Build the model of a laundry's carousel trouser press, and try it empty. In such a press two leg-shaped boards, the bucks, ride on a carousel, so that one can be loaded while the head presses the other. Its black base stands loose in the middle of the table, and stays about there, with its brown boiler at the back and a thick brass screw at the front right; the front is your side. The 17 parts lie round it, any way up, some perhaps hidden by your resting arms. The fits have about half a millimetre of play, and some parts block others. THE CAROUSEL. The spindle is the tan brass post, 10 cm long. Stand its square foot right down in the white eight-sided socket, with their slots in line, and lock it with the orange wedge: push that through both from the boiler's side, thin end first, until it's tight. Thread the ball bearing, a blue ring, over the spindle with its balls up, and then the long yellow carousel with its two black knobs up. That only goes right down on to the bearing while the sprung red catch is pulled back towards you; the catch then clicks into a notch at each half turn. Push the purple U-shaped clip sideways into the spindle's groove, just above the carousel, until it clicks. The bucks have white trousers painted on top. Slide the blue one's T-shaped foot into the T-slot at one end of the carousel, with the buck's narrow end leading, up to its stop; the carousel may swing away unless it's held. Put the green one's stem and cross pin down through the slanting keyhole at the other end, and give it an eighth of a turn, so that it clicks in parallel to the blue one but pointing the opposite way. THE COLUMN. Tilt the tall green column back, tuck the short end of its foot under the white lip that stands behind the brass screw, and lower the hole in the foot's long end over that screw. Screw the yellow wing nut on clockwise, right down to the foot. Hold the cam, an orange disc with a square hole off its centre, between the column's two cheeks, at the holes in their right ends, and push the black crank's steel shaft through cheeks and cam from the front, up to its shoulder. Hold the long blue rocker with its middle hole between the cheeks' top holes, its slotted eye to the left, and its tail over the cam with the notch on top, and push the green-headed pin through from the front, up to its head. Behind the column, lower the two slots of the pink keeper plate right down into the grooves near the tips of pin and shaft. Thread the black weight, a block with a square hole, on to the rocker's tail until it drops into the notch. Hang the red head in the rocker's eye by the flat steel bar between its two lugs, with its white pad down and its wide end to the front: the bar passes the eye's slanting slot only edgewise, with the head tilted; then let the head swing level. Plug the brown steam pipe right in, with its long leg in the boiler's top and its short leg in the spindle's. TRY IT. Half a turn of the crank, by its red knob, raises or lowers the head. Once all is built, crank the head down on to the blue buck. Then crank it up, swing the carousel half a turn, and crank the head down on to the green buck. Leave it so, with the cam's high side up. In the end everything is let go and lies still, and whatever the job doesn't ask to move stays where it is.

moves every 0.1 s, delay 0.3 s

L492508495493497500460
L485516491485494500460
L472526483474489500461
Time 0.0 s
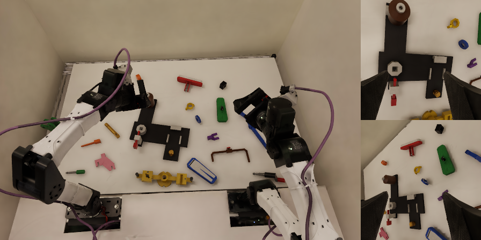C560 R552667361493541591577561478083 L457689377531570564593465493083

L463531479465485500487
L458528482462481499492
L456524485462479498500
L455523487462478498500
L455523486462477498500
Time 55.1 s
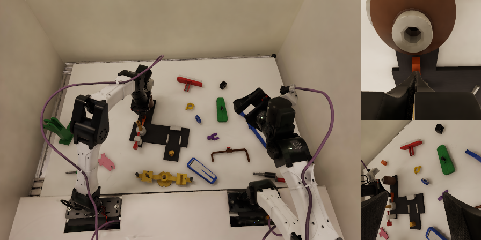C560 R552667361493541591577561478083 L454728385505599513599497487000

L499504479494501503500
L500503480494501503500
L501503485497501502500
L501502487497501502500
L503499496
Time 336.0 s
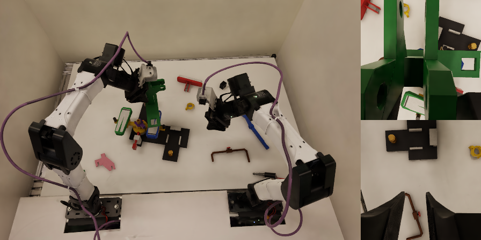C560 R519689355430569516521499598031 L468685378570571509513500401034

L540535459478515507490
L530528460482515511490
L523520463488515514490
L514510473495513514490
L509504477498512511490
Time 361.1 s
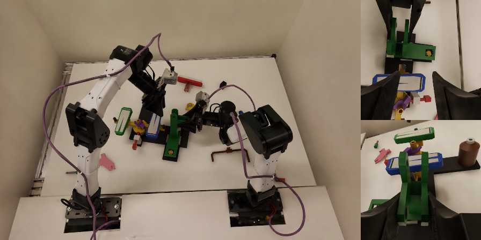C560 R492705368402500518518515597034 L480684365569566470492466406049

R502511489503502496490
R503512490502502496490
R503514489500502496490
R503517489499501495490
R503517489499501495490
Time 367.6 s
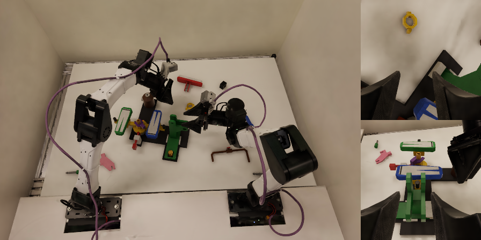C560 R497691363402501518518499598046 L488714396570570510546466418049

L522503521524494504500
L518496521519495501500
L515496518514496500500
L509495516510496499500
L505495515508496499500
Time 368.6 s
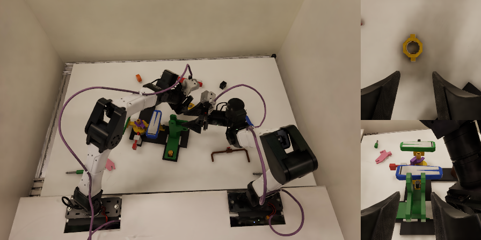C560 R497691363402501518518499598046 L501726397562573530548495413049

L501499506503498500500
L501500503
hold
L501502499
L500502498
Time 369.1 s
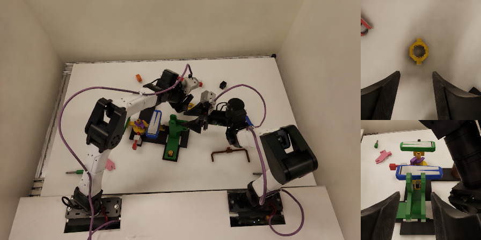C560 R497691363402501518518499598046 L501725400561571535551499414049

L500502498
L500502498
L499502499
L499502499
L500502499
L499502499
L499502499
L500502499
L500502499
L499502499
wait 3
L503505501
L506508503501500502500
L511513506
L515511508
L518504511504499500500
L514496513505499499500
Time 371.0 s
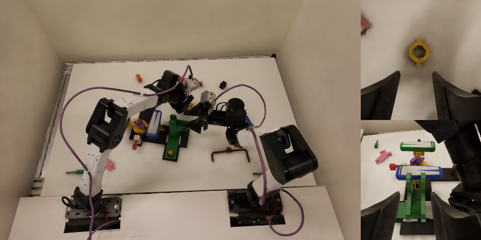C560 R497691363402501518518499598046 L501729399560573533551498414049

L513492514505498499500
L511493515505499499500
L511495514504498499500
L510497512504499499500
L508497509503499499500
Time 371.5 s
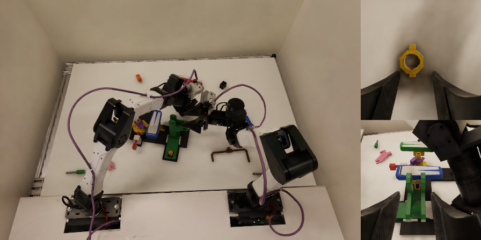C560 R497691363402501518518499598046 L505734400559574533550499413049

L508499508503499500500
L508501508
L507501508
L506501506
L504501505
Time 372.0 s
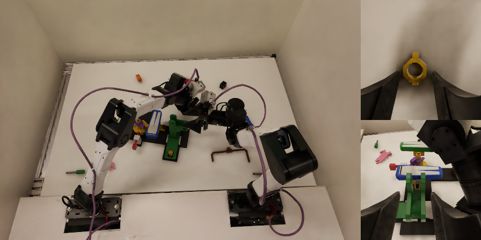C560 R497691363402501518518499598046 L507734402560573534550500413049

L503501505
L503501505
L503501505
L503501504
L502501503
L501501502
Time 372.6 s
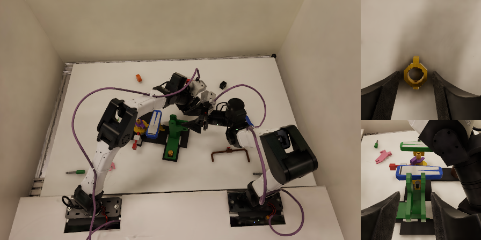C560 R497691363402501518518499598046 L508734403560572535550500414049

L501501502
hold
hold
hold
hold
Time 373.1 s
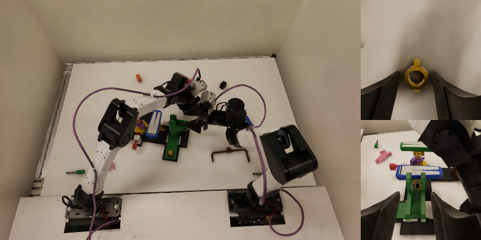C560 R497691363402501518518499598046 L509734404559572536551501414049

L499501500500500500468
L499501500500500500468
L499501500500500500477
L497501500500500500487
L498501500500500500487
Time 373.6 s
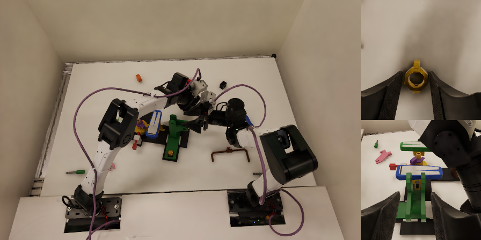C560 R497691363402501518518499598046 L509734404559572536551502414031

L498501500500500500487
L498501500
L498501500
L499501499
hold
L499501498
L499501498
L499502498
L499502497
L498502497
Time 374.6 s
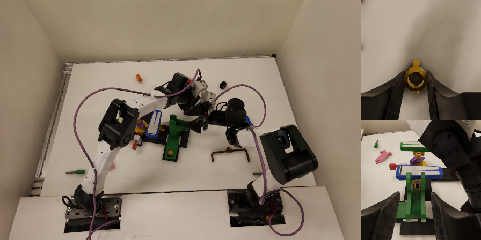C560 R497691363402501518518499598046 L510734404560571537551502414031

R502494501496506503521 L497495493496500501490
R504489501492513506521 L495488489493500502490
R512486503483525512515 L497472479484496497490
R520486501475535516500 L500456469475492492490
R527490495472540517500 L502443463467488487490
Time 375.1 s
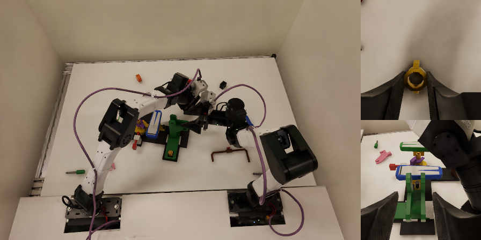C560 R497690364402500521521501598066 L510734404560571537551502414031

R530492492472542517500 L504430462464485482490
R534494489474543517500 L506419466464483479490
R539499489475545516500 L507411470464481477490
R542496489477546517500 L507408473464480478490
R546494489479546518500 L508409472463480479490
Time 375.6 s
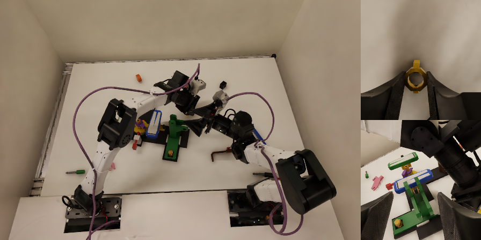C560 R505681361420492559555529578066 L509729391561578517560469426031

R547492487480545520500 L507412470462481481490
R547490486481544521500 L507413468461482482490
R538484482482539522500 L506413469461483483490
R531477479483535522500 L505412469460483484490
R523477478485528519500 L504411470460484485490
